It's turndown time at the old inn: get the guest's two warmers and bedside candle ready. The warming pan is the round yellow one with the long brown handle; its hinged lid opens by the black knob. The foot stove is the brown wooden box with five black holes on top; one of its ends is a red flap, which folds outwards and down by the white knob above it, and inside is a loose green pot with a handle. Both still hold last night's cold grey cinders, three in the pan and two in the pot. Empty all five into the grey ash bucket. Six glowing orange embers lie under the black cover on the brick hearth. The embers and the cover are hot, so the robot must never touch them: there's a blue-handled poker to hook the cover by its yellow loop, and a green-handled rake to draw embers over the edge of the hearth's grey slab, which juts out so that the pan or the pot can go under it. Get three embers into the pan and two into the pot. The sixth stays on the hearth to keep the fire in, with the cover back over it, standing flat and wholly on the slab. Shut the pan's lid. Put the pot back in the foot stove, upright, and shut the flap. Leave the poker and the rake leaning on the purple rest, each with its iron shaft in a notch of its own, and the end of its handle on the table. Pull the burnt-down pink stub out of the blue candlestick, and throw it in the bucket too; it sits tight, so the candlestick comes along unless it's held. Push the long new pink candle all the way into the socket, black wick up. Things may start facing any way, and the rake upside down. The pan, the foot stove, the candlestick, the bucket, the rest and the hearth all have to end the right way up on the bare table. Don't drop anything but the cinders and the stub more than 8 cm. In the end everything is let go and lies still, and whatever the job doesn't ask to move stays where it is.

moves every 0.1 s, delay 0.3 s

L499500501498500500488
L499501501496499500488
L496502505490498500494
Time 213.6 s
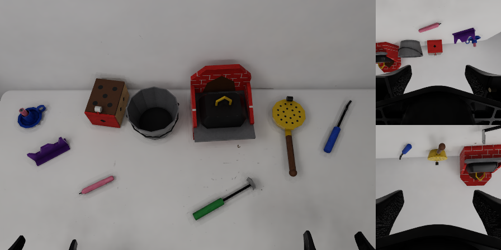C563 R574651265500532595400496501100 L427653262503540592401492507100

L494500510486497500500
L491497517484495500500
L487495523485493501500
L483494530488492501500
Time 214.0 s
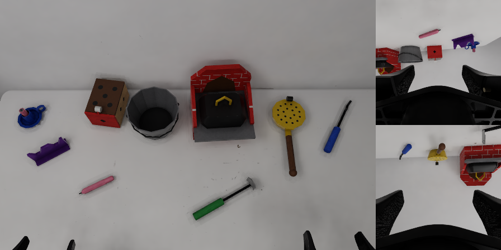C563 R574651265500532595400496501100 L426656262501551586401492506088

L480494535491491502500
L478491539496492502500
L477488542499492503500
L477484542503493503500
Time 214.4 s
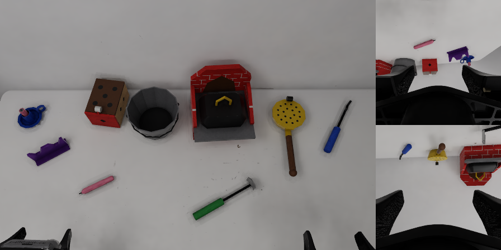C563 R574651265500532595400496501100 L421656269494566575400491500088

L477482542505493503500
L477480541508494503500
L478478540509495503500
L478476540510496503500
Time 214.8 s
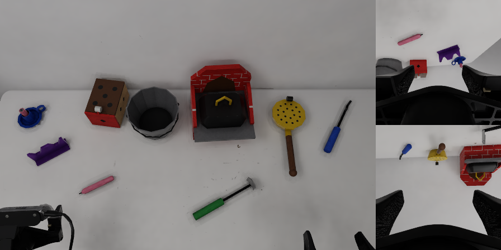C563 R574651265500532595400496501100 L414654280486568572401488492088

L479475539511496503500
L479474539512497503500
L479473539512497503500
L478474539512498503500
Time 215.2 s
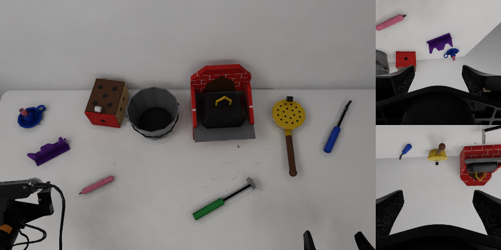C563 R574651265500532595400496501100 L407650292480563575402486486088

L478474539512498502500
L479477540512499502500
L479479540512500502500
L479485541511500501500
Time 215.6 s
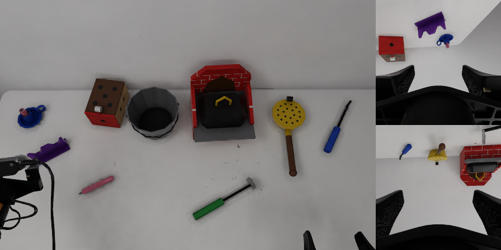C563 R574651265500532595400496501100 L400644303475554580403484481088

L478489541510500500500
L479498540508501500500
L480504538507501499500
L482513535505502498500
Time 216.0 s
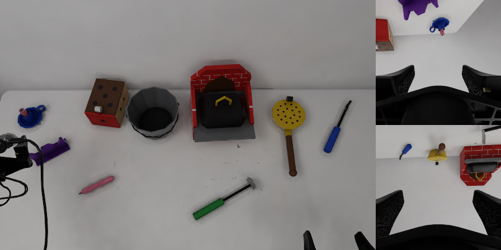C563 R574651265500532595400496501100 L393641315474546585404484479088

L484517533503502497500
L485522531502502497500
L487525529502502497500
L488527526502502497500
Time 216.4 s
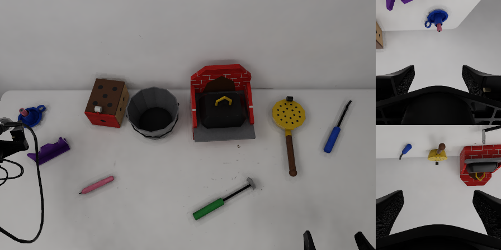C563 R574651265500532595400496501100 L386646325475545586403487479088

L489528524501502496500
L490529523501502496500
L490530522501502496500
L491531521501502496500
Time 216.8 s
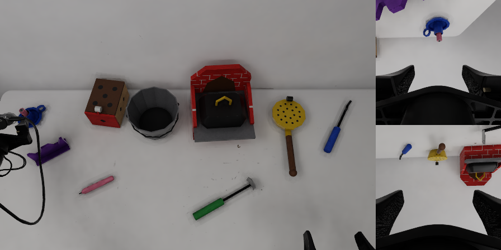C563 R574651265500532595400496501100 L382658333478547585402490481088

L491532520501502496500
L492530519501501496500
L494527517501501497500
L495520514502501497500
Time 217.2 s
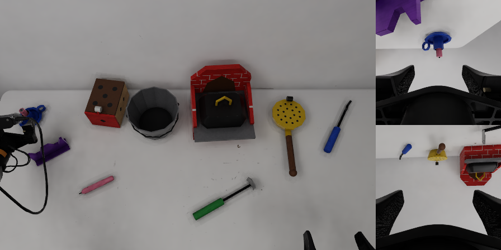C563 R574651265500532595400496501100 L379671338482551584402494482088

L496515512502501498500
L496511510503501498500
L497508510503501498500
L498506509503501498500
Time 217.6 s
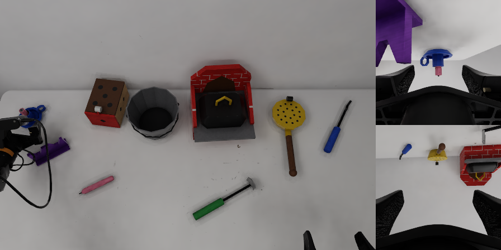C563 R574651265500532595400496501100 L377681341484553583402496483088

L498504508
L499503508
L499500507
L499500507
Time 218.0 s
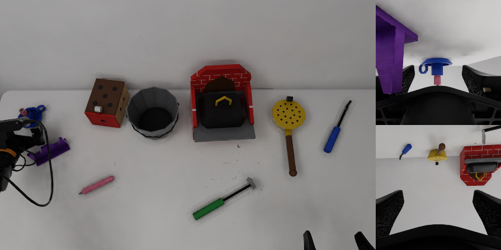C563 R574651265500532595400496501100 L376685342485553583401498484088

L498500507502500499500
L498500507
L499498506
L499497505
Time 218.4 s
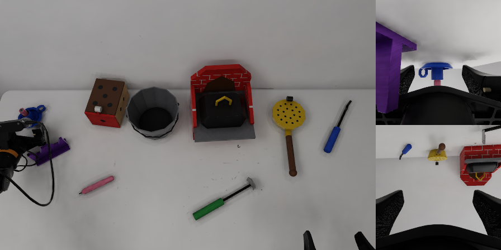C563 R574651265500532595400496501100 L376687343486554583401498484088

L499497504
L500496504
L500496504
L500497504
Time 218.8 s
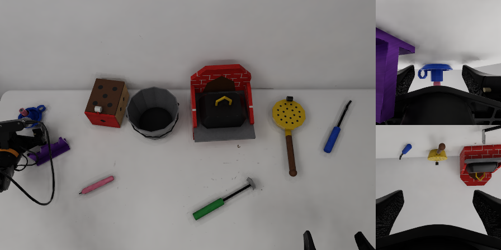C563 R574651265500532595400496501100 L376688343486553583401499484088

L500498503
L501498502
hold
hold
hold
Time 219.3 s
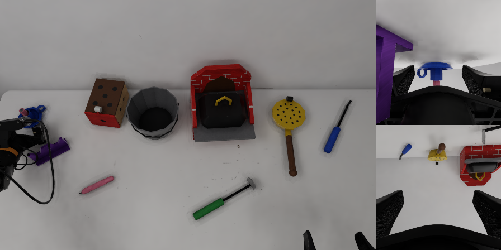C563 R574651265500532595400496501100 L375687344486552584401499483088

L500499503
L500498505
L500501512501501501500
L499505518
L499510520
L499513519
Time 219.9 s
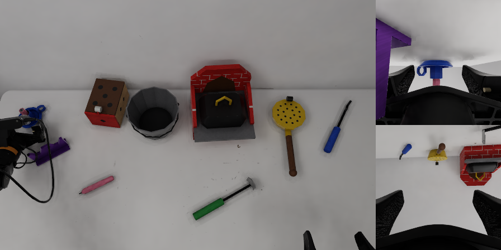C563 R574651265500532595400496501100 L375686346485551585401499483088

L500512513
L500510507
L501507503
L502505501
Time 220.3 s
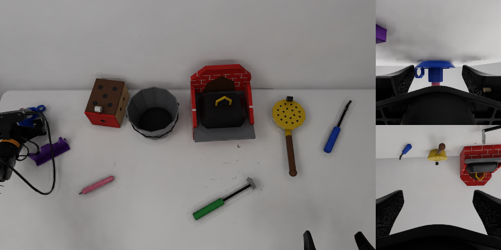C563 R574651265500532595400496501100 L374688352486549586401499484088

L502504500
L502504499
L501504499498500500460
L502504499498500500460
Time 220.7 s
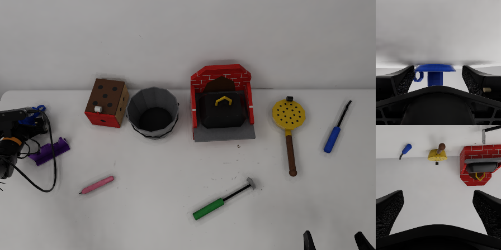C563 R574651265500532595400496501100 L374689354486550586401499484088

L501504499498500500460
L501503499498500500460
L501503499499500500460
L501503498499500500460
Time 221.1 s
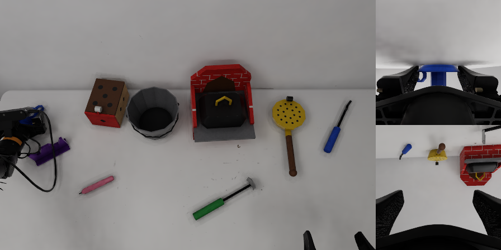C563 R574651265500532595400496501100 L374689354486550585401499484072

L501498498
L501494498
L501481498
L501468498
L500465499
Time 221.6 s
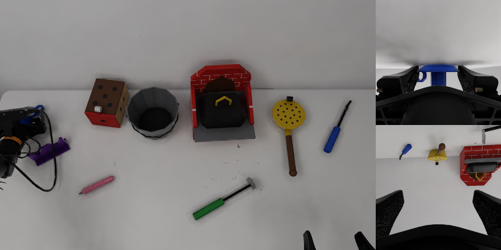C563 R574651265500532595400496501100 L374689354486551585401499484072

L500466501
L500477501
L500486501
L499490500
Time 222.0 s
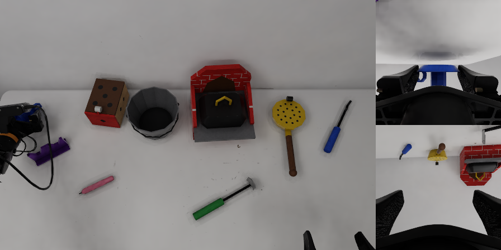C563 R574651265500532595400496501100 L374682353486553584401498484072

L499490500
L500490501
L500490501
L499491501
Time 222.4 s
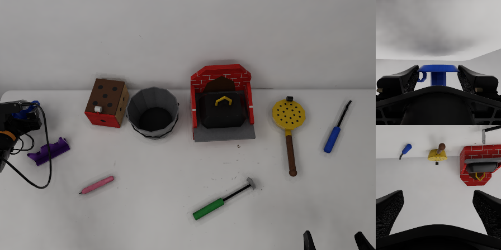C563 R574651265500532595400496501100 L374681353486553584401498484072

L499493501
L500495501
L500497501
hold
hold
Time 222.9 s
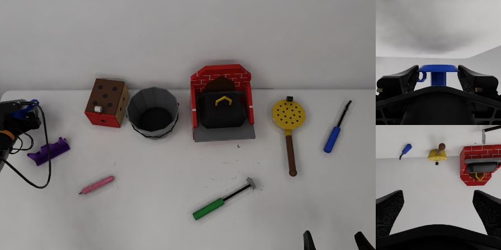C563 R574651265500532595400496501100 L374679353486552584401498484072

hold
hold
R499500500498499500460 L504499499
R498501501497498500460 L507498497499501500490
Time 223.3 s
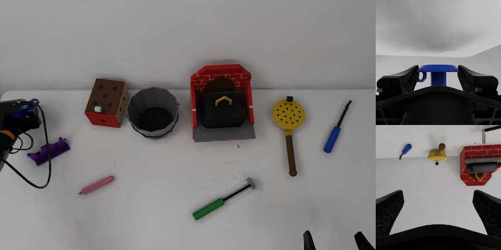C563 R574651265500532595400496501100 L375679353486551585401499485072

R494502503492496499460 L517494492499505501490
R491501505487493497462 L526491488499507501490
R487498507485491495474 L537490486499510502490
R485498508485490495490 L542491485499512502490
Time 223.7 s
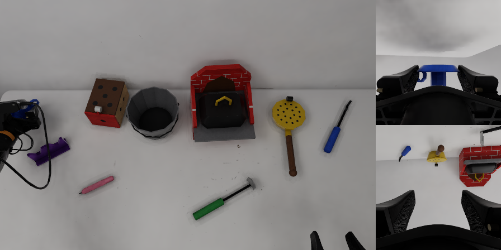C563 R573653265498536593400494500054 L376678352486552585401499485072

R483501509485488494500 L544491484499513503490
R482502510485487493500 L543492484499513503490
R480502511485486493500 L543493483500513503490
R479502512486485493500 L543494483500514503490
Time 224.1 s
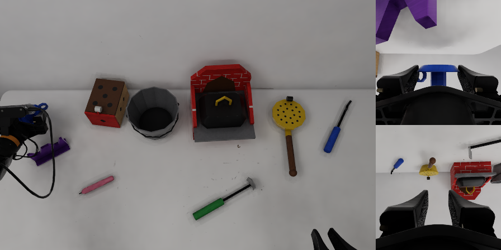C563 R568653267490552585400496491029 L387674347495552585400498496072

R477503512486484493500 L544495483500514503490
R475503512487484494500 L544495483500514503490
R473503513488483494500 L544496483500514503490
R472503513489483494500 L544497482500515503490
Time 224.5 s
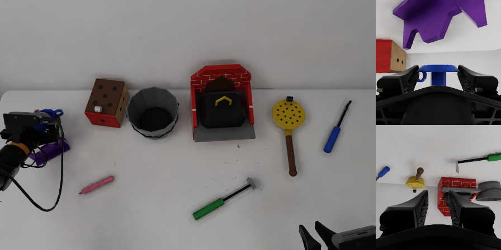C563 R562655270482567572403501476029 L401672341506552585401496510072

R471504514489482494500 L544499482500515502490
R470504515489482494500 L544500481500515502490
R468505515490481494500 L544501481500516502490
R467506515491481494500 L544502481500516502490
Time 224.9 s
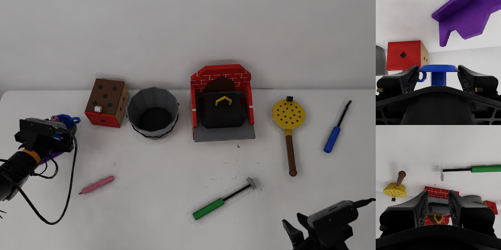C563 R554656274475578558409502458029 L414670336518552583403495524072

R466506516492481495500 L544504481500516502490
R465506516493481495500 L544505481500516501490
R464506516494481496500 L544506481499516501490
R464506516494482497500 L544507481499517501490
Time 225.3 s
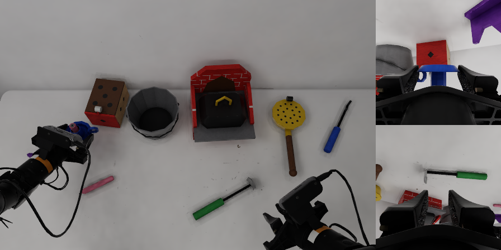C563 R544659278470586542420501441029 L428669330531552579408495539072

R464507516495482498500 L544508480499517501490
R464507515495482498500 L543509480499517500490
R464506515496482499500 L543511479499517500490
R465506515497482499500 L543512479499517500490
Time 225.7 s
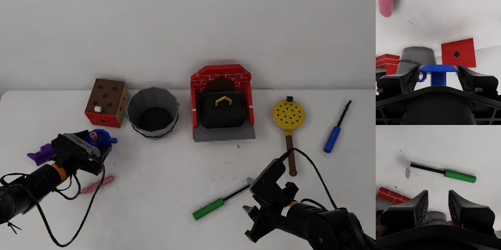C563 R533662284467590530433499426029 L442671325545552573417495555072

R465506515498482500500 L543516479498517500490
R464506515498482501500 L542518478498518500490
R464506515499483501500 L542519478498518500490
R464506514499483502500 L542519479498518500490
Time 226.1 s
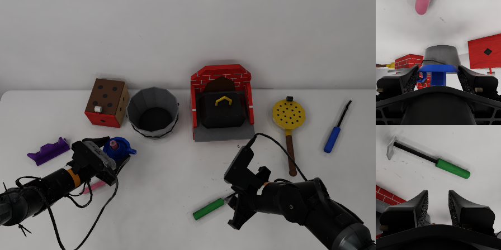C563 R522664289463591519448497415029 L455672319557552564428495569072

R464506514500483502500 L542519480498518500490
R464506514500483503500 L541518482499518500490
R464506514501483503500 L539517483500518500490
R464506514501483504500 L538517484500517499490
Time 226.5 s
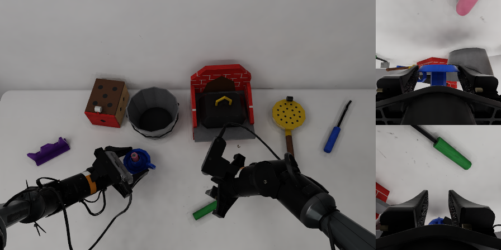C563 R511667294459590511463495407029 L469677312569553550442499581072

R465505513501484504500 L529517488500513499490
R468505511501485504500 L519516492500509500490
R474504508501488504500 L511514496501506500490
R479503507502490503500 L506513499501503501490
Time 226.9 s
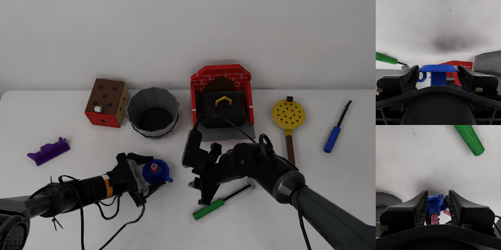C563 R500669300454589505480496402029 L481682307577552537457501590072

R482502505502491503500 L504512500
R484501505501492503500 L503510501
R486500503501493503500 L502509502
R487500503501494502500 L502508502
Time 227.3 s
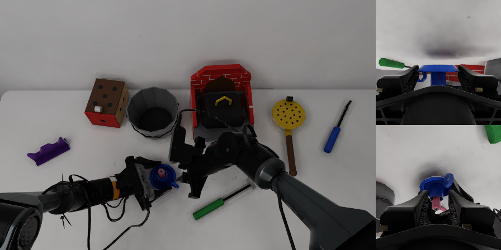C563 R493671303451587502490497401029 L483685305579552533461500592072

R489500502501495502500 L502507502
R489500502501495502500 L502507503
R489501502500495502500 L502507502
R491500501500496502500 L502506502
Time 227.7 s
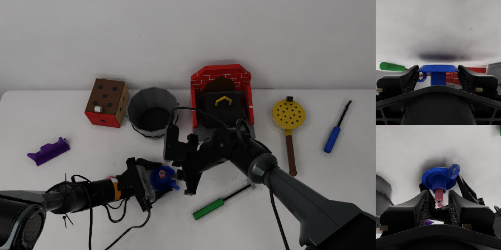C563 R490671304449586501496498400029 L483687305578552533461500592072

R493500500500497501500 L502505502
R495499499 L502504502
R496499499 L502504502
R497499499 L502504502
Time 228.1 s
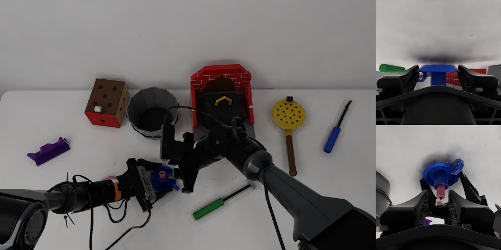C563 R488672305448586500498498400029 L483688305579552533461500592072

R497499500 L502504502
R498499500 L501503502
L501501501
L500500501
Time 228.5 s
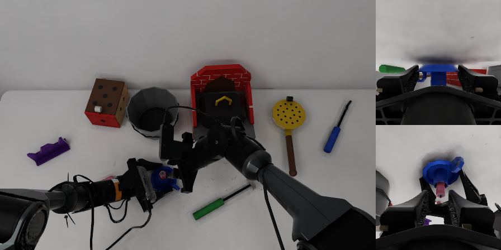C563 R488672305448585499499499400029 L483689305579552533461500592072

hold
hold
hold
hold
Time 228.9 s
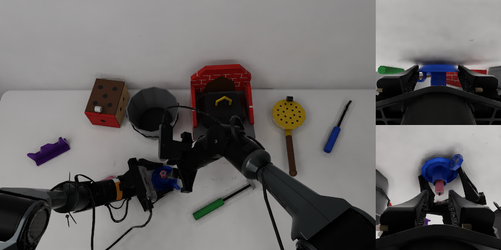C563 R487672305448585499500498400029 L484689306579552533461500592072

R498502499
R496503499
R492508499
R489513499
R489514500
R489513502
R492509504
R495506504
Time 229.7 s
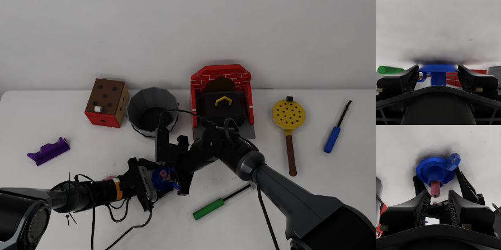C563 R484675303448586496502497400029 L484689306579552533461500592072

R498503503
R499500504
R499500504
R500500504
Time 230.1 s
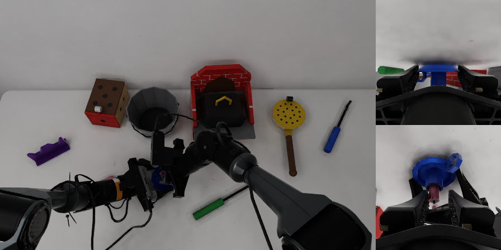C563 R482678303448586496501497400029 L483689306578552533461500592072

R500499504
R500499503
R500500502501500501472
R500500501500500501472
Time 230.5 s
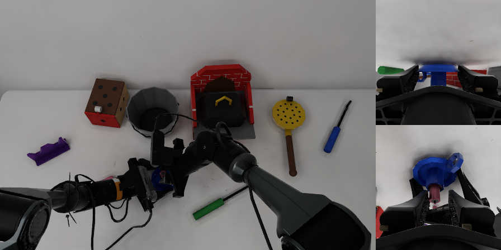C563 R482678303448585497501497400029 L483689306578552533461500592072

R500500500500500501486
R501500499499500500486
R501500499499500500486
R500499499
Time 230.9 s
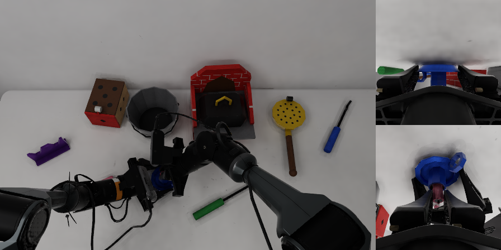C563 R482678304448585498501498400015 L483689306578552533461499592072

R500498499
R500493499
R500488499
R500482499
R500476500
R500469500
R500465500 L499502500
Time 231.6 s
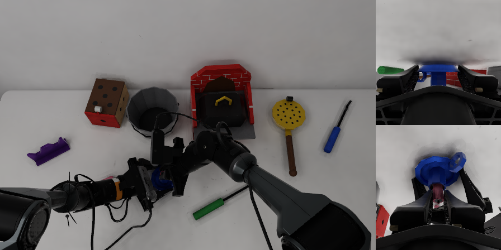C563 R482677304448585498500497400015 L484689306579552533461500592072

R500469500 L499503500
R500477500 L499502500
R502487500
R503492500
